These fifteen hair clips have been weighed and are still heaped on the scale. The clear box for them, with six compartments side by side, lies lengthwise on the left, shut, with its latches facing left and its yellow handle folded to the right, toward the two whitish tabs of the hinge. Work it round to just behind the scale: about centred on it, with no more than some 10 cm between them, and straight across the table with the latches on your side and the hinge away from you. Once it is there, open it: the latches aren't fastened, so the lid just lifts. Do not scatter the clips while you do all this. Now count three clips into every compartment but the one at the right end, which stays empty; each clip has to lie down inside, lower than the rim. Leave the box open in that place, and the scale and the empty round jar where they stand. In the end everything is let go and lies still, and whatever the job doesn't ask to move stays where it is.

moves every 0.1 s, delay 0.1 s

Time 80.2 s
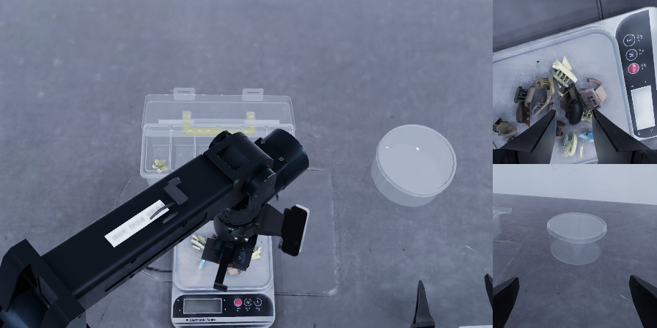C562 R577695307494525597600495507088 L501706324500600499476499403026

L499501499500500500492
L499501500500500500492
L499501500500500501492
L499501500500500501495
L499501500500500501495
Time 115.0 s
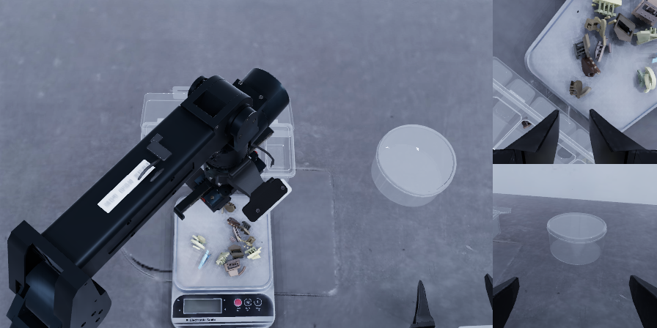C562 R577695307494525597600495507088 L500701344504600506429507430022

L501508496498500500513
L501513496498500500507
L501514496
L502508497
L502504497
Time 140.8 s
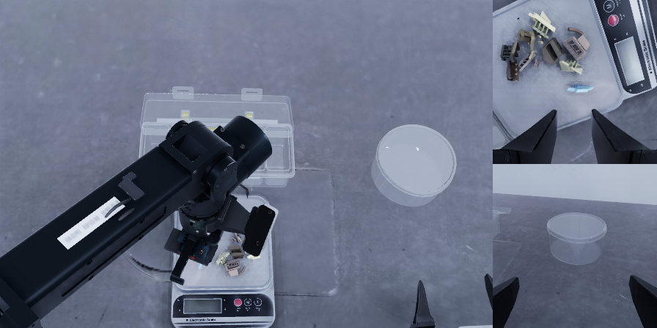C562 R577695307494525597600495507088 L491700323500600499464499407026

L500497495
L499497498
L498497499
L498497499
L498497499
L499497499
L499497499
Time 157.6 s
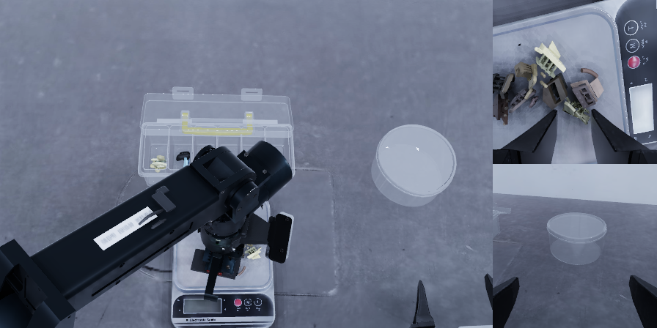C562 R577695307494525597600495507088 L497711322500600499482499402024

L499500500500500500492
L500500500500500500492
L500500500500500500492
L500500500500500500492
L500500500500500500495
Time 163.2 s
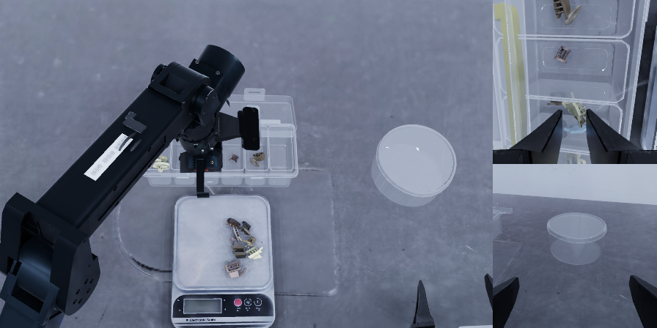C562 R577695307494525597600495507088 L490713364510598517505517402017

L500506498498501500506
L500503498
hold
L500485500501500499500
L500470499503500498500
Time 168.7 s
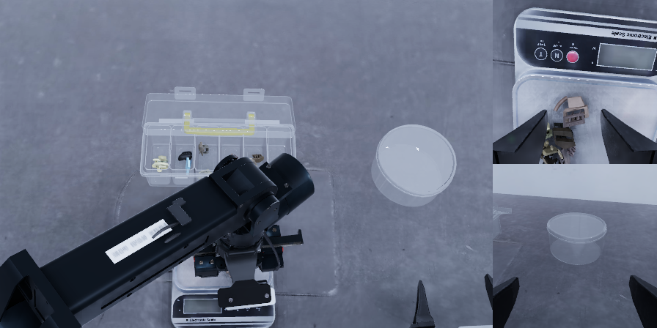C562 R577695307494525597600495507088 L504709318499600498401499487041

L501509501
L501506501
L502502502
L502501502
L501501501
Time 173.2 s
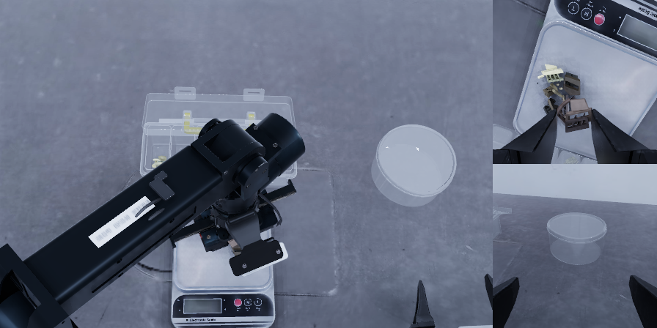C562 R577695307494525597600495507088 L503700328505600503410506456025

L501499524503478494500
L501499525503478494500
L501499525503478494500
L501499524504478494500
L500499525504478494500
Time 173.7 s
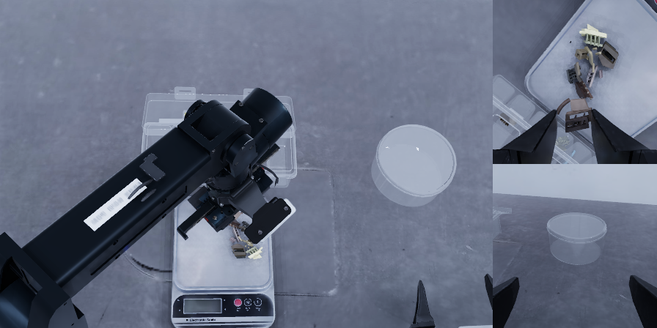C562 R577695307494525597600495507088 L502700339511599510433515427025

L500499526504478495500
L499499527504477495500
L499499526504477495500
L499498526504477495500
L499499527504477495500
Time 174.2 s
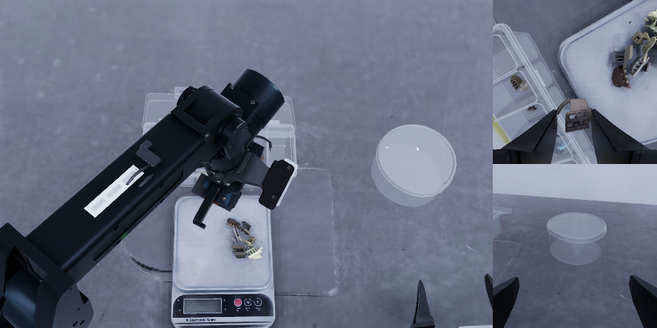C562 R577695307494525597600495507088 L501700349513598518462521410025

L499499526504477494500
L499499527505478494500
L499498527505478494500
L499504526504480496500
L499511524502482497500
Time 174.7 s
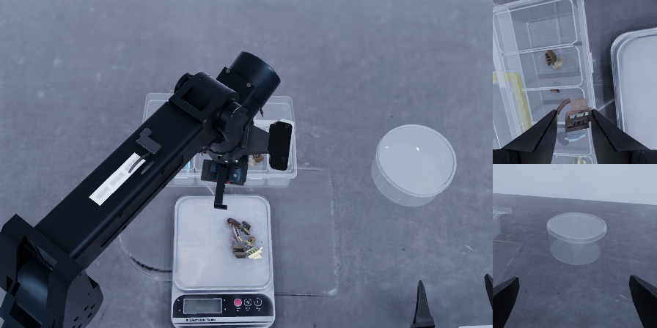C562 R577695307494525597600495507088 L501701359512596526495527404025

L499518518501489499500
L499518512501495500500
L500514510
L500508509
L500507509501499500500
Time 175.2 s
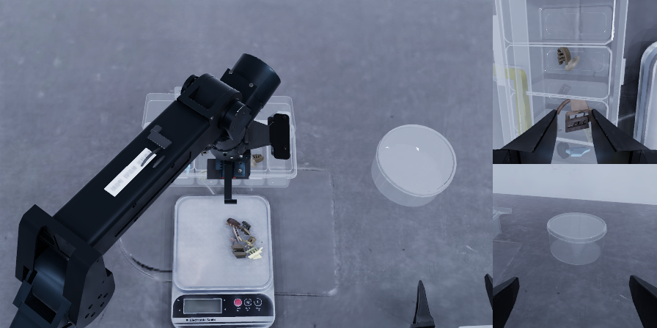C562 R577695307494525597600495507088 L500709362510596526503526403025

L500508508
L500509506
L500507506
L501507507
L500507508
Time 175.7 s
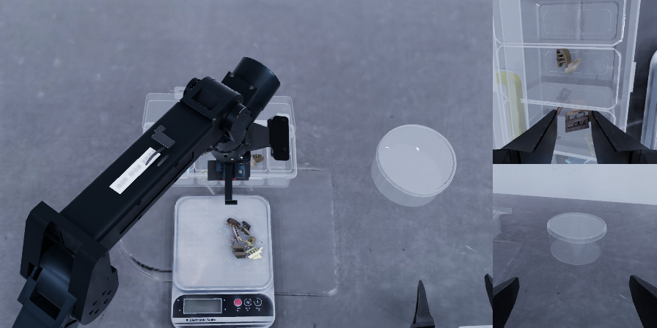C562 R577695307494525597600495507088 L500713363509596525503525403025

L501506507
L500503506
L500501505
L500501505
L500500504
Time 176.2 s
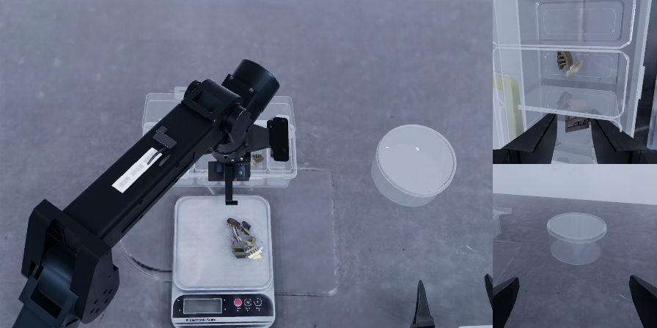C562 R577695307494525597600495507088 L501714364510596525503525403025

L500500504
L500500504
L500500504
L500500504
L500500504
L499500503
L499500502
hold
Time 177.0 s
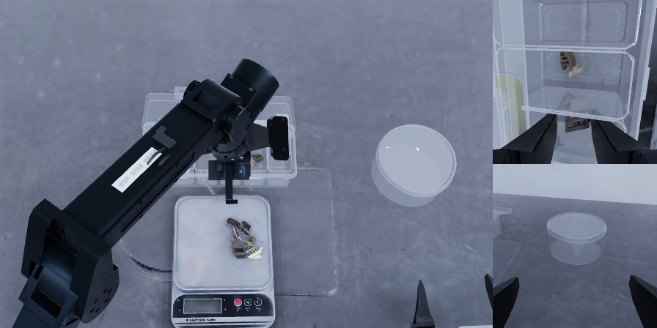C562 R577695307494525597600495507088 L501714365510596526504526403026

hold
L500500501500499501514
L499500501500499501506
L499499500
hold
L500484496501500499500
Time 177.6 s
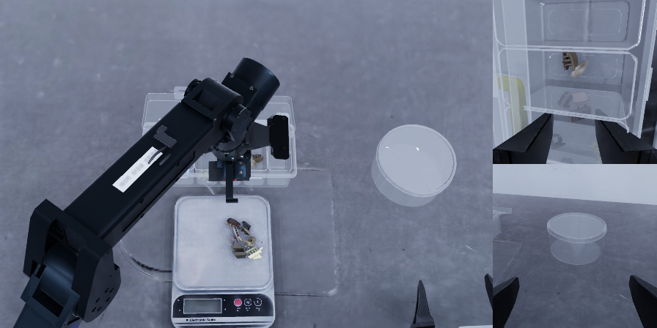C562 R577695307494525597600495507088 L501714365509596526504526404032

L500468492
L502459484502503499500
L505458478502506499500
L507475470498512502500
L507492464494517505500
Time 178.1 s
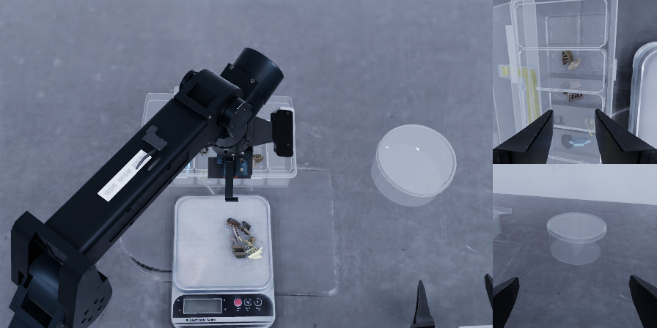C562 R577695307494525597600495507088 L502700358511596527497527404032

L507499460492519506500
L508497460492520506500
L508495461493520506500
L507495461492520506500
L506496464493518505500
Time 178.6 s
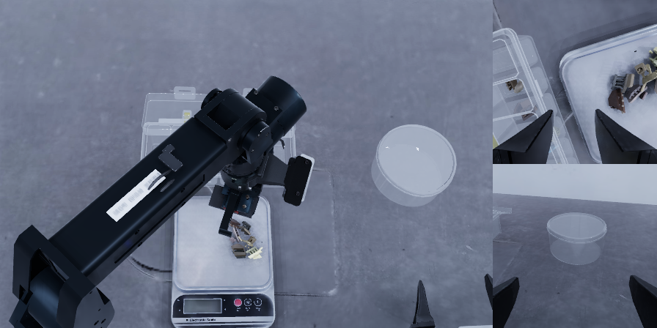C562 R577695307494525597600495507088 L506701341507599512466514407032

L505495468494516504500
L504495474495513503500
L502495483496508502500
L501496486497506502500
L502496487497506501500
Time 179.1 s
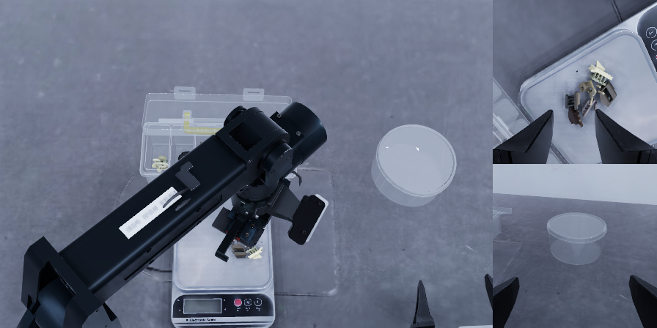C562 R577695307494525597600495507088 L508700332503600504450505413032

L502498486497507502500
L502498487497506501500
L502498488497505501500
L502498489497505501500
L501498488497505502500
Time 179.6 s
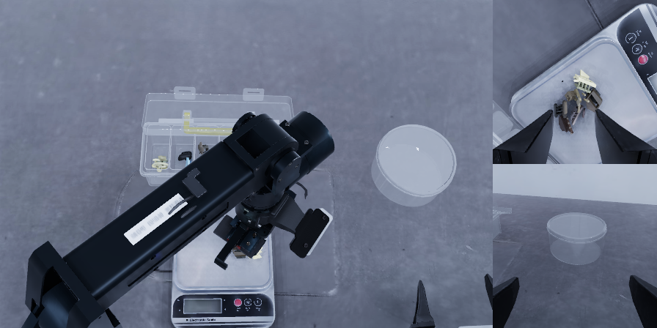C562 R577695307494525597600495507088 L509700328501600501444502417032

L501499489497505502500
L501499492498503501500
L500499495
L500499497
L500498497
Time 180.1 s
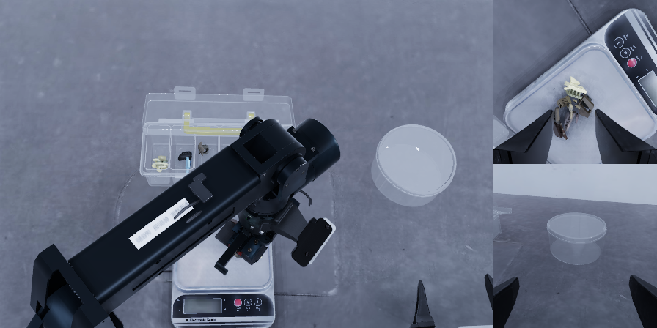C562 R577695307494525597600495507088 L509700326499600499441499419032

L500498497
L500498497
L500498497
L500497497
L501497498
L501497498
L500497497
L500498497
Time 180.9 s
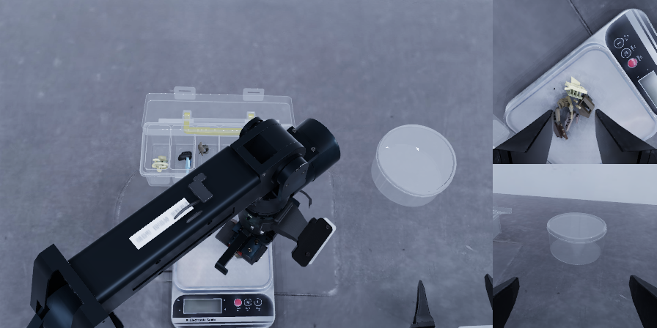C562 R577695307494525597600495507088 L509700326499600500441499419032

L500498497
L500507497499501500507
L501514496499502500507
L502515497
L503507498
L503503499
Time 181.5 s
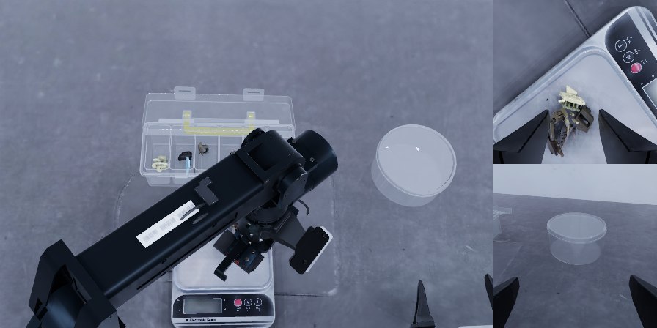C562 R577695307494525597600495507088 L509707325498600498440497420038

L502503498
L501504498
L501503498
L501503498
L501503498
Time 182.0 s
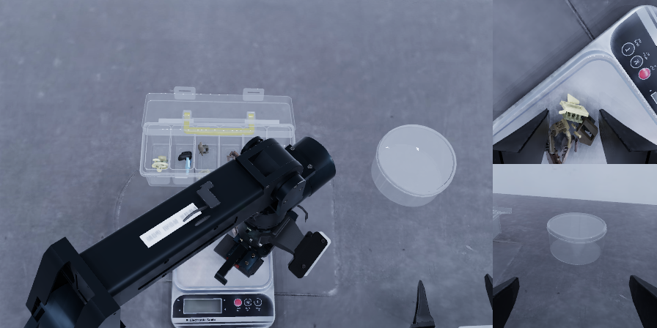C562 R577695307494525597600495507088 L509711325498600499440498420038

L501502498
L501498498
L501496498
L501495498
L501495498
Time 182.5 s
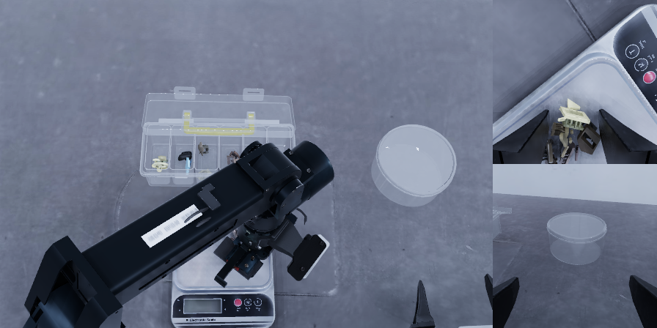C562 R577695307494525597600495507088 L509713325498600499440498420038

L501496498
L501495498
L501495498
L501496498
L501496498
L501496498
L501496498
L501496498
L501496498
L500496497
L500497498
L500498499
hold
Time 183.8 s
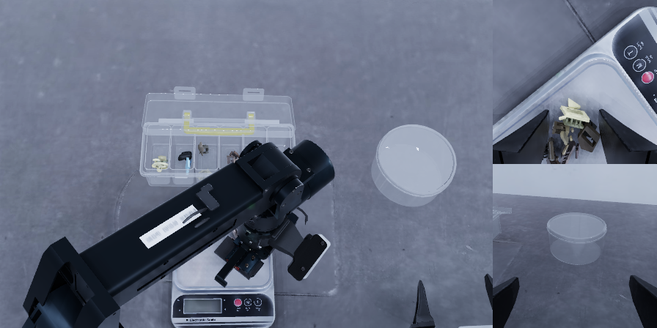C562 R577695307494525597600495507088 L509712325499600499440499420038

hold
L500500499500500500495
L500500499500500500495
L500500499500500500492
L500500499500500500492
L500500499500500500492
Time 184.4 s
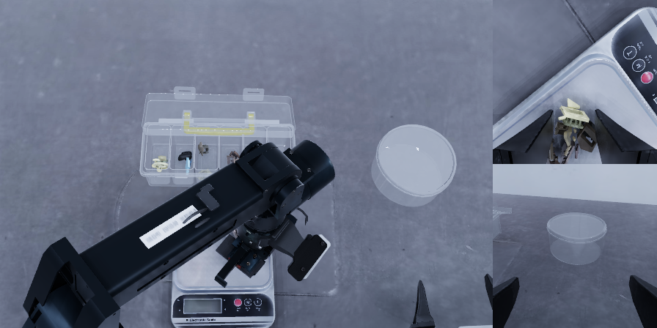C562 R577695307494525597600495507088 L509712325499600499439499420030

L500499500500500500492
L500500500500500500492
L500500500500500500495
L500499500500500500495
L500491500500500500506
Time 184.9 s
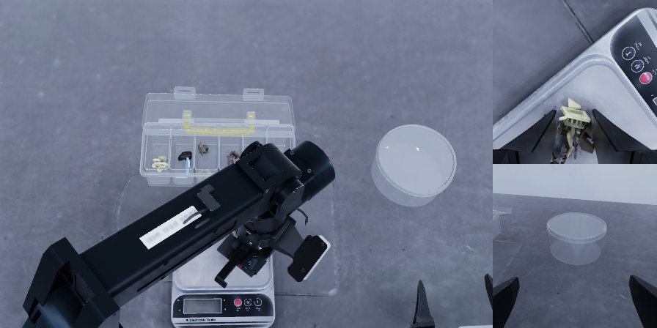C562 R577695307494525597600495507088 L509712324499600499439499420026

L499482500
L499472500
L498467499
L497481498
L496498496498500502500
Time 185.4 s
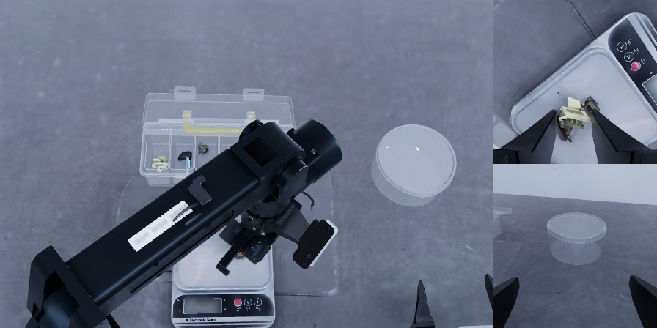C562 R577695307494525597600495507088 L510698325501600501439501420026

L498506498
L500505500
L501502500
L500502500
L500502500
L500503500
L500502500
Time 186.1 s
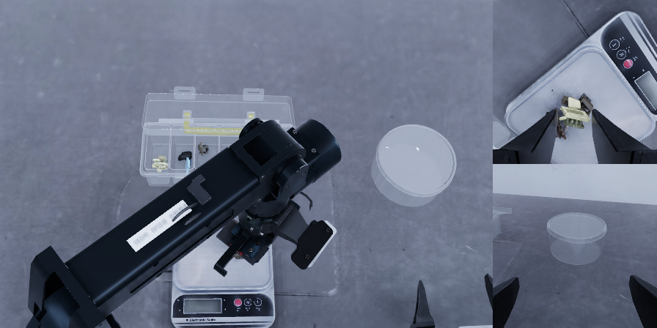C562 R577695307494525597600495507088 L509699325500600499439500420026

hold
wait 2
L501501513503493498500
L501502526506487495500
L501502536509483494500
L500503538510481494500
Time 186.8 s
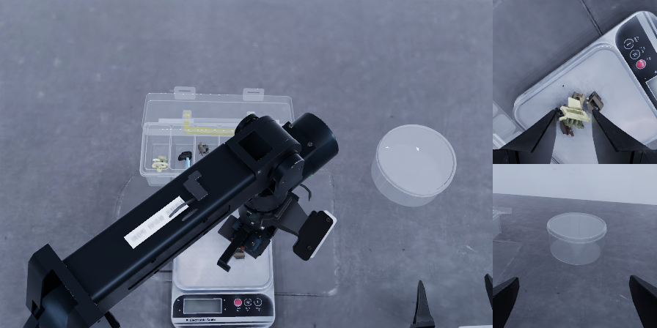C562 R577695307494525597600495507088 L510699329504600504446505416026

L500503539510480494500
L501503537510481494500
L501503538510481494500
L501502539511480493500
L501503539511480493500
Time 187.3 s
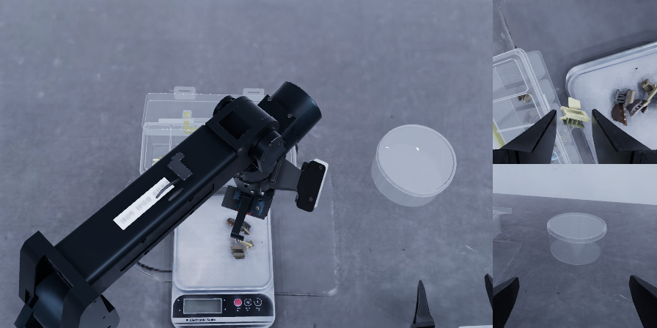C562 R577695307494525597600495507088 L510700347511597523477525406026

L500502540511480493500
L500507538509482494500
L500508536508483495500
L500507524506489497500
L499512514503494499500
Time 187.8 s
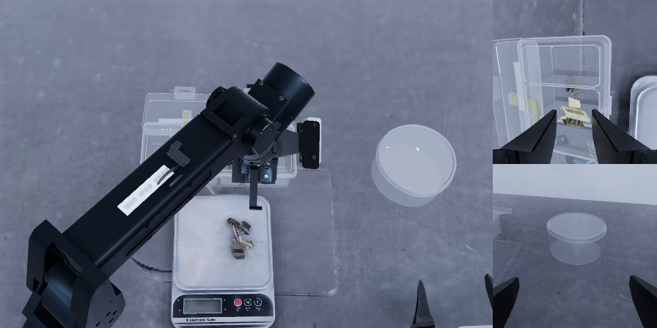C562 R577695307494525597600495507088 L510702361511592537502537407026

L500516510501497500500
L499519510
L498515508
L499511507500498500500
L500510507
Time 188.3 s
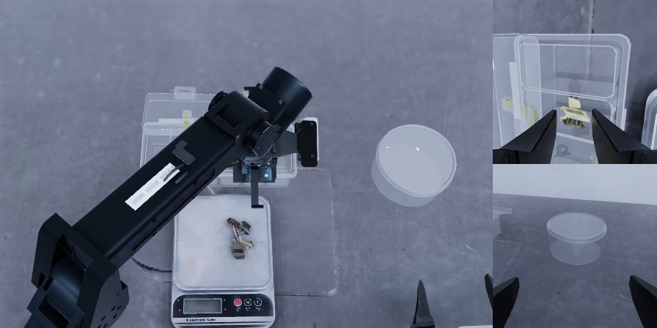C562 R577695307494525597600495507088 L510707363510592537504537407026

L500512507
L500510507
L500510507500499500500
L500511506
L500510505
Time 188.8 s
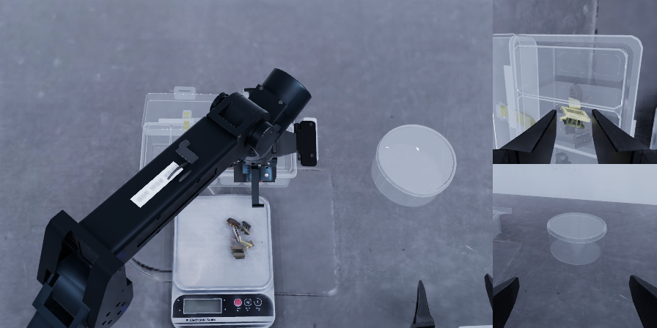C562 R577695307494525597600495507088 L510712365510593536504536407026

L500505504
L500503504
L500502504
L499502504
L500502503
L499502503
L500502503
L500502504
L500501503
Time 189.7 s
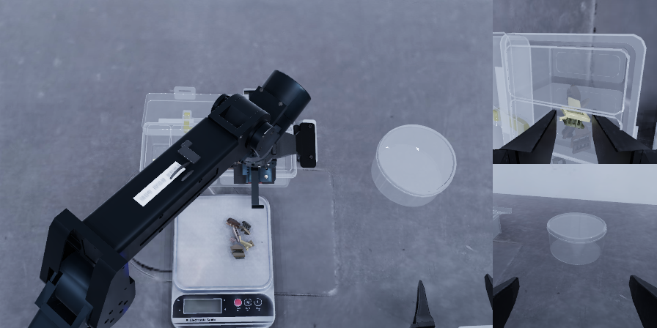C562 R577695307494525597600495507088 L510712365510593536504536407026

L499502503
L499503503
L499503503
L499502503
L500502503
L500502503
L500501503
L499501503501499501514
L500501503500499501506
L499502503
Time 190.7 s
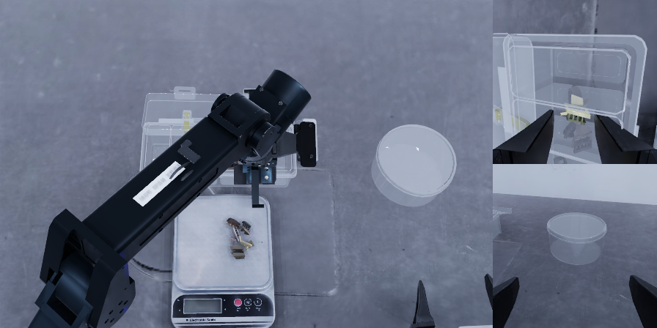C562 R577695307494525597600495507088 L510712366510593536504536407035

L498504501
L499489497502500500500
L500475492503500498500
L501466489503496497500
L501466488502492497500
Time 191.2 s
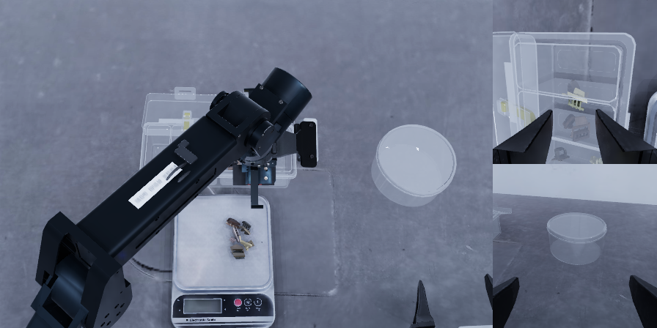C562 R577695307494525597600495507088 L510707363510592537504536407033

L496482484498486498500
L493494482495481498500
L493499481494479498500
L493500481494478498500
L494498481494478498500
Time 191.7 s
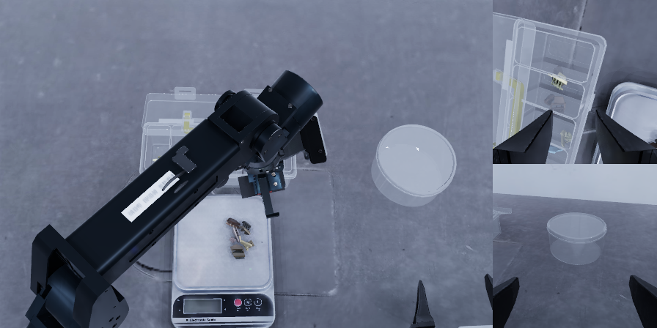C562 R577695307494525597600495507088 L509701354506594532526530408033

L494498482494478498500
L494499481494478498500
L494500481494478498500
L495499481494478497500
L495498480494478497500
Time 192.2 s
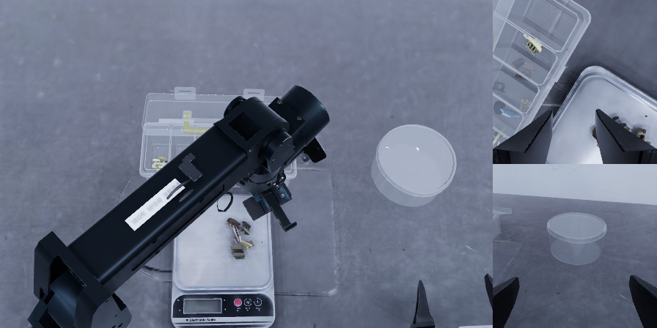C562 R577695307494525597600495507088 L506700342499598522558518421033

L495499480494478498500
L495499480494478498500
L495499481494478498500
L495498481494478498500
L496499489497486499500
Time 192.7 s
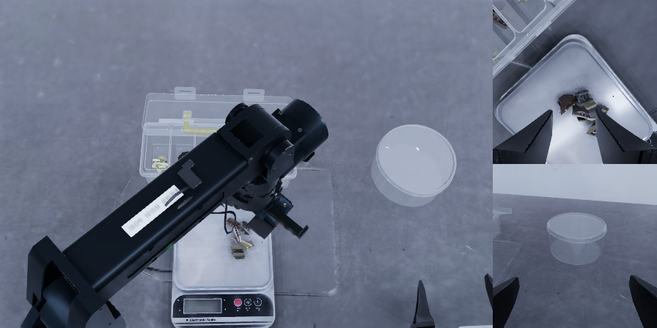C562 R577695307494525597600495507088 L505700332497599510581508443033

L496499490497488499500
L496499490497487499500
L497498490497486499500
L498498495499491500500
L498499496500493500500
